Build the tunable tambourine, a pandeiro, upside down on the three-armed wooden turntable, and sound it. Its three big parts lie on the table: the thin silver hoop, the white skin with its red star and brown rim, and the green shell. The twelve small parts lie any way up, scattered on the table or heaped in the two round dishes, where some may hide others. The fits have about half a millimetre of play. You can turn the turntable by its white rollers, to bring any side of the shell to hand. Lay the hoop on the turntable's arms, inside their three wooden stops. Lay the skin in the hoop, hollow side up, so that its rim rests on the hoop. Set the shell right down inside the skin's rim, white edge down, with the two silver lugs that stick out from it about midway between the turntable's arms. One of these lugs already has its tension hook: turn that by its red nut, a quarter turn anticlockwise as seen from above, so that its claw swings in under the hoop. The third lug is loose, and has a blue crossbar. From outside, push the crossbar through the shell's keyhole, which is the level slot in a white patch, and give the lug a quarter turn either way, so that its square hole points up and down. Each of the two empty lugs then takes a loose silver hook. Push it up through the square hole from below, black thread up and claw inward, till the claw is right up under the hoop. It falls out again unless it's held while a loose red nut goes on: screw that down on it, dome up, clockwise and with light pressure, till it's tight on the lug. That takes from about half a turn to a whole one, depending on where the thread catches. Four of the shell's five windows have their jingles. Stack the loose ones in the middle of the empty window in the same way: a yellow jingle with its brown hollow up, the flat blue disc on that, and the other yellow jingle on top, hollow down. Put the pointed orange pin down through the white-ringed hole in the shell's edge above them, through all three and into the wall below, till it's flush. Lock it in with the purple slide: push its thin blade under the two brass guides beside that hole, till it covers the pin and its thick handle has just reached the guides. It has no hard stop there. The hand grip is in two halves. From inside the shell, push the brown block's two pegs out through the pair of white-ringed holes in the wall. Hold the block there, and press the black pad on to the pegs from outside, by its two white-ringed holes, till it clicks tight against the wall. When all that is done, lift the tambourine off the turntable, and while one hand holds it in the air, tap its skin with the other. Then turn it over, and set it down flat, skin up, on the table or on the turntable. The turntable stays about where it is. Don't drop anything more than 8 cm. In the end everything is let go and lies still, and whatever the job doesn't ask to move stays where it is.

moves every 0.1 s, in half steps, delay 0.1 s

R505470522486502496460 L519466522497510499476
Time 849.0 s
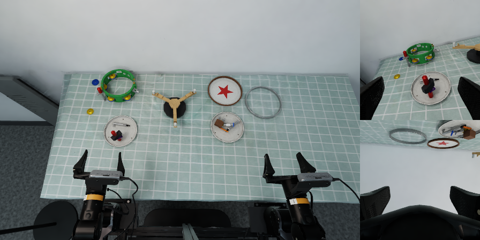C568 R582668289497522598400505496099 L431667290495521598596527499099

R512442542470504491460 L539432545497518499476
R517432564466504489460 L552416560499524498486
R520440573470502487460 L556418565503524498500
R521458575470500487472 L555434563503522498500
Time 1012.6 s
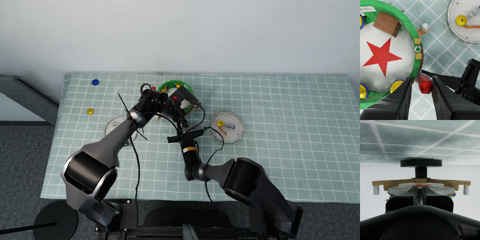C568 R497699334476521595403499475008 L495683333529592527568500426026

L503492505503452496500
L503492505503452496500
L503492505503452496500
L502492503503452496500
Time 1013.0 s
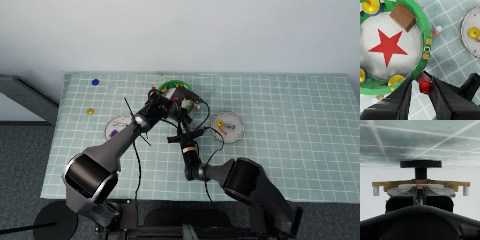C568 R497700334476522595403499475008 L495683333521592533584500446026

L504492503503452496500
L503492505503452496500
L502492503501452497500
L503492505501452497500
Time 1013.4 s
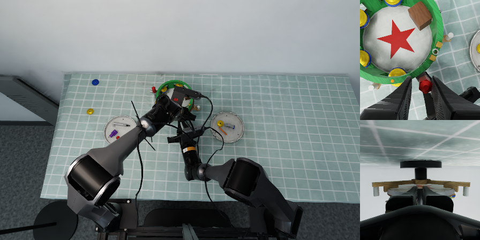C568 R497700334476522594403499475008 L495683333512592538595500470026

L502496503502452499500
L502498503500452500500
L502498503500450500500
L502498503500450500500
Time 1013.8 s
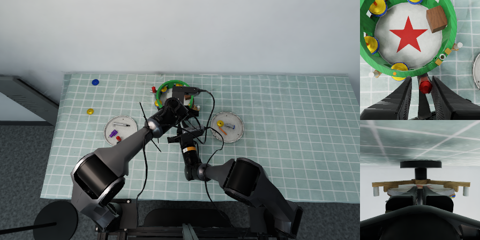C568 R497700333476522594403499475008 L495682334502592540600500496026

L502498503502466499500
L502498503502482499500
L504498503502494499500
L504498503
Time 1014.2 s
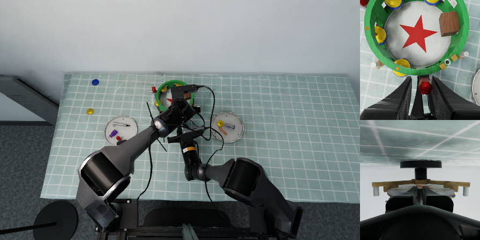C568 R497700333476522594403499475008 L494682334495592540599500513026

L504498503
L504498503
L504498503
L504500503
hold
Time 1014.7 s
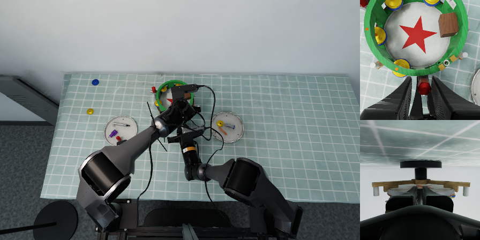C568 R497700333476522594403499475008 L495682334495591540599500514026

hold
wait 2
L502500499500500500494
L504500500501500502494
L504500500501500502486
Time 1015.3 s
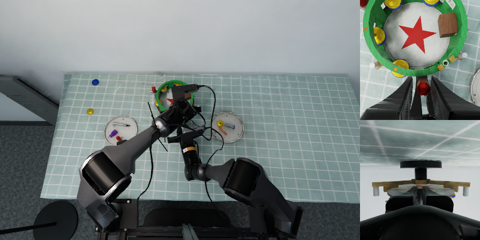C568 R497700333476522594403499475008 L495682334495591540599500514022

L503500501501500502489
L500500500500500500493
L500500500500500500493
L500500500500500500493
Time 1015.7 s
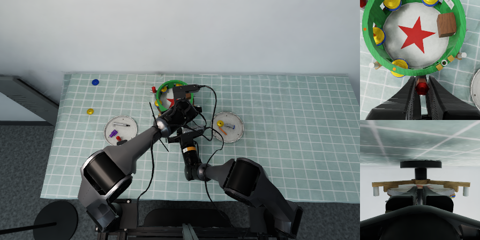C568 R497700333476522594403499475008 L495682334494591541599501514017

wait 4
R500498500
R500496500
R501492502
R501490502
R498490501 L500502500500514500490
R498492501 L501502502500528500490
R500492500 L501502502500542500490
R500490500 L504502500499548498490
R498490501 L504502500501548497490
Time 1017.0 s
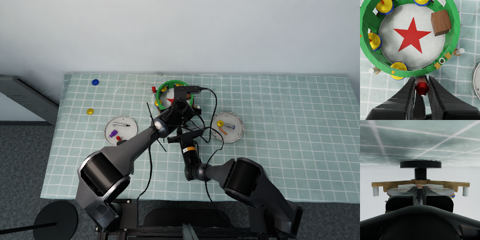C568 R497700333475522594403499475008 L495682334498591541600502499017

R500492500 L504502500501548497490
R501492502 L504502500501548497490
R501492502 L504502500501548497490
R501492502 L503502498501548497490
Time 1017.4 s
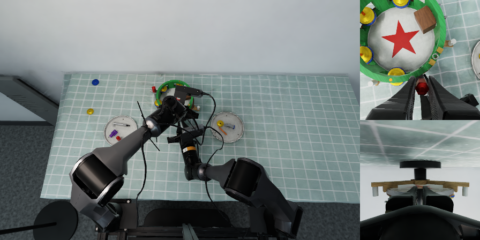C568 R497700333475523594403499475008 L496682334509591539596502473017

R500494500 L503502498501548497490
R500494500 L503502498501548497490
R501494502 L503502498501548497490
R501494502 L503502498501548497490
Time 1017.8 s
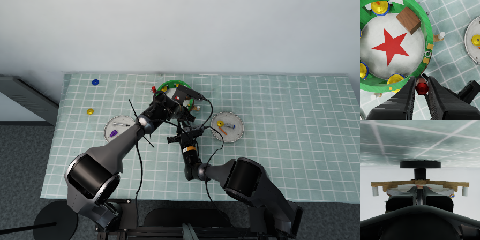C568 R497700333475523594403500475008 L496682334519592535586502449017

R501494502 L503502498501546497490
R501496502 L503502496501546497490
L503504496499546498490
L503504496500548500490
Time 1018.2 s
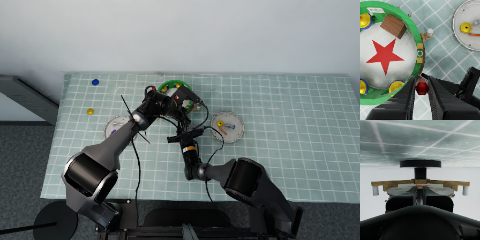C568 R497699334475523594403499475008 L496682334528591530570502428017

L503506496498548501490
L503506496497548499490
L501506497497546499490
L501506497499546498490
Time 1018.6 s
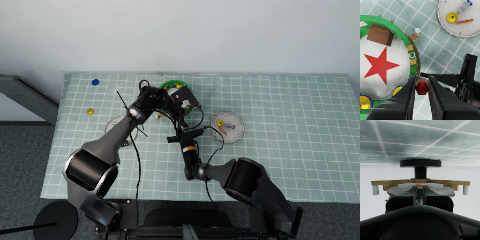C568 R497699334475523594403499475008 L497681334534592521549502413017

L501506497499546498490
L501506497499546498490
L501506497497546499490
L501506497497532499490
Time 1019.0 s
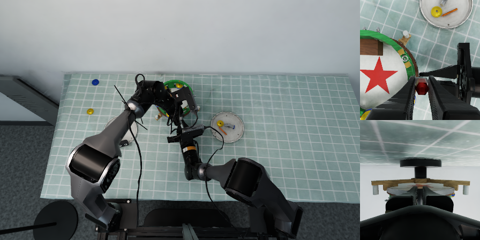C568 R497699334475522594403499475008 L497681333538592511525502403017

L501506497496518497490
L500504500498506497490
L500504500
L500504500
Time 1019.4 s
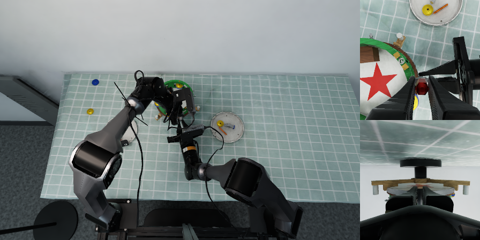C568 R497699334475522594403499475008 L497682333539592507514502401017

L500506500
L500504500
L500504500
L502504499
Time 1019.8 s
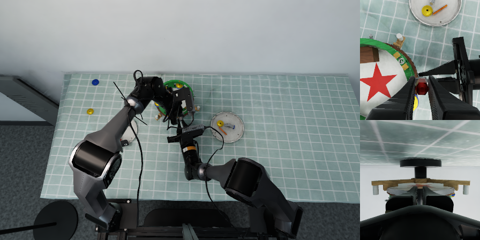C568 R497699334475522594403499475008 L497682333540591506514501401017

L500504500
hold
R499502498
R498506497
R498508497 L502504499500500500504
R500510496 L500504500498500501490
R500510496 L500502500499500503494
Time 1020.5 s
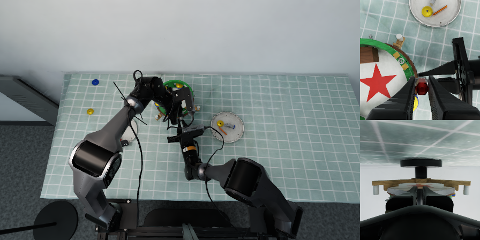C568 R497699334476522594403499475008 L497682333541591506514501401017

R498508497 L498500501501500502494
R498506497 L498500501501500502510
R498506497 L497500502501500502510
R498506497 L498500501501500502507
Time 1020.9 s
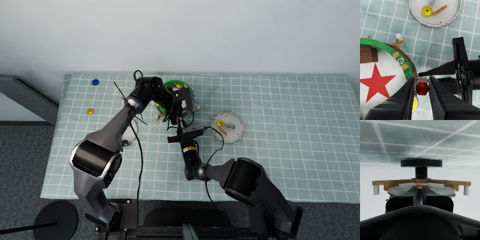C568 R497699334476521595403500475008 L497683333541591506514500401022

R498510497 L498494501
R498510497 L500490500
R498508497 L500490500
R498508497 L502490499501484497500
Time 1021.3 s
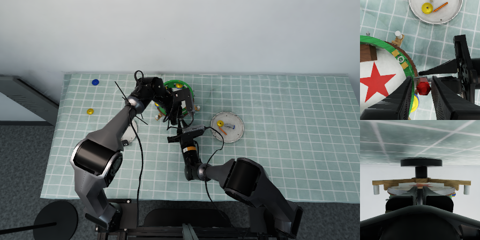C568 R497699334476521595403499475008 L497683333540592505514500401025

R499508498 L502490499501470497500
R499508498 L503492501501458497500
R499506498 L504494500502456499500
R499506498 L504494500501454497500
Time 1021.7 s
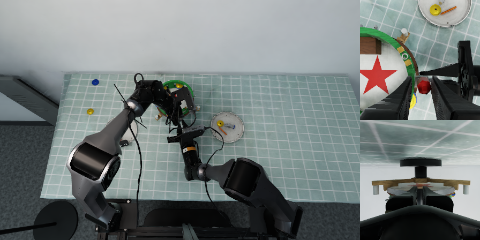C568 R497699334476521595403499475008 L496683333539591512529500404025

R501506497 L503494501501454497500
R502506499 L503494501501454497500
R502506499 L504492503501454497500
R502506499 L503492501502452499500
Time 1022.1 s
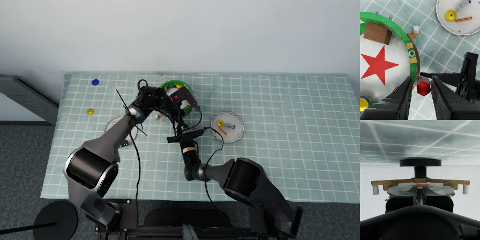C568 R497699333476521595403499475008 L496683333534592521553500415025

R502504499 L503492501502452499500
R502504499 L501494502501452497500
R502504499 L501494502501454497500
L501494502501454497500
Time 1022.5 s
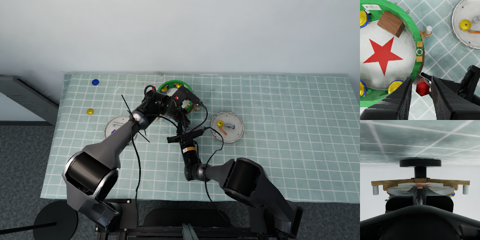C568 R497699333476521595403499475008 L496683334527592529573500432025

R502504499 L501492502501454497500
L501492502503454498500
L501492502503454498500
L503492501503454498500
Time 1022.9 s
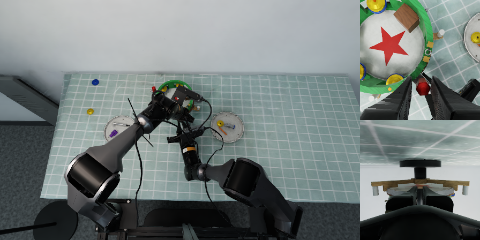C568 R497700333475521595403499475008 L496683334518592535588500453025

L501492502501454497500
L501492502501454497500
L501494502499452498500
L501498502500452500500
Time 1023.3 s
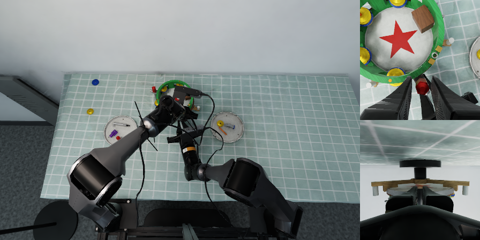C568 R497700333475521595403499475008 L496682334510591540597500477025

L500500500500452500500
L498500501500454500500
L498500501498454501500
L500498500498468501500
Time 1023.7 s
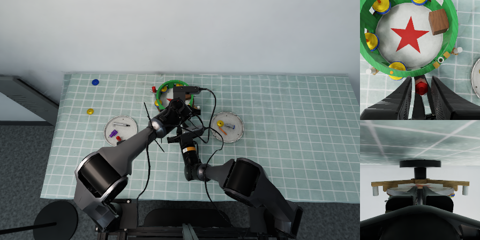C568 R497700333475522595403499475008 L496682334499591541600500503025

L500498500499482503500
L500498500501494502500
hold
hold
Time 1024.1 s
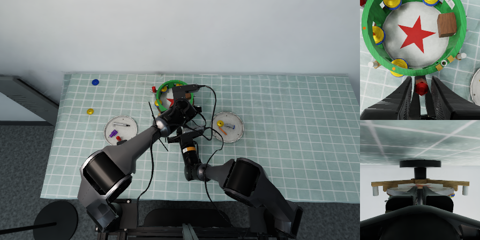C568 R497700333475522595403499475008 L495682334495591540599500514025

hold
L500500500501500502495
L497500499500500500495
L496500500500500500486
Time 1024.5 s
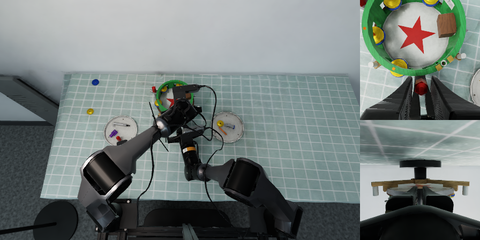C568 R497700333475522595403499475008 L495682334494591541599500514023

L497502499500500500488
L497502499500500500494
L498500501500500500495
L498500501500500500495
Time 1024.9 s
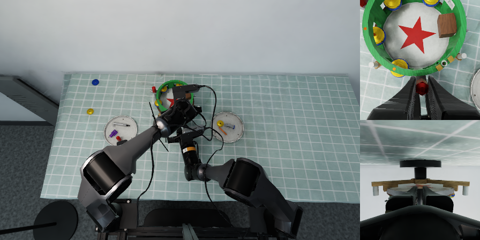C568 R497700333475521595403499475008 L495682334494591541599500514015

L498500501500500500495
L498500501500500500505
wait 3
R501498502
R499494503
R500492504
R500490504
R499492503 L500502500500516500500
R499492503 L502504499500530500500
R499490503 L503502498500542500500
R499492503 L502502499500544500500
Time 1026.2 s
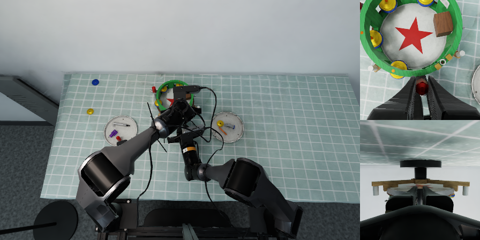C568 R497700333475522594403499475008 L495682334498591542600501504015

R497492502 L502502499498546501500
R498492501 L502502499498546501500
R498492501 L501502497498546501500
R499492503 L501502497500546500500
